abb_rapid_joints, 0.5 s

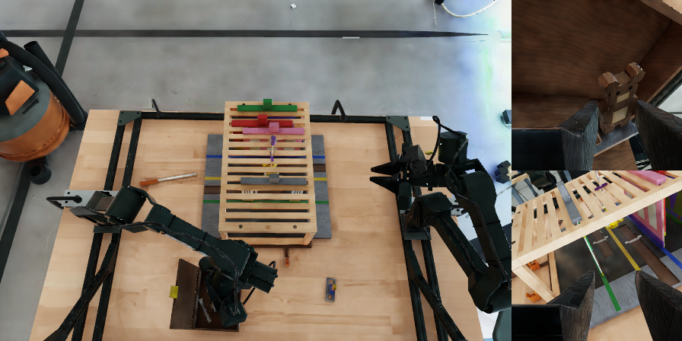R joints -75 19 29 -56 -57 -21, 72 -291 214, 18 91 -37, 90 -30 -31, 30. L joints -21 129 100 -67 33 -43, -241 120 71, -47 29 -84, -84 -44 32, 26. Camera -297 12 1047, 41 1 -91, 2 -100 0
T_ROB_R: MoveAbsJ [-74.6,18.7,28.7,-56.4,-57.5,-20.8], vmax, fine, tool0;
T_ROB_R: g_MoveTo 30.1;
T_ROB_L: MoveAbsJ [-20.6,129.3,99.9,-66.9,32.9,-43.2], vmax, fine, tool0;
T_ROB_L: g_MoveTo 25.6;

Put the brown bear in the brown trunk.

T_ROB_R: g_MoveTo 30.0;
T_ROB_L: MoveAbsJ [-20.6,130.5,97.9,-63.7,32.8,-43.2], vmax, fine, tool0;
T_ROB_L: g_MoveTo 19.7;
